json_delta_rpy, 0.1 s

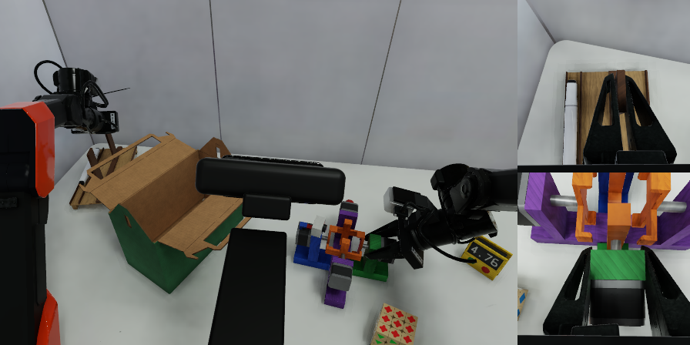R 287 -199 80, 10 76 -64, 99 -11 3, 36. L 559 460 121, 76 17 -62, 22 -98 0, 5. Camera -154 -37 593, 77 10 -63, 13 -99 0

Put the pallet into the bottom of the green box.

{"right": {"position": {"x": 0.6, "y": 0.0, "z": 0.0}, "grip": 0.00}, "left": {"grip": 0.00}}
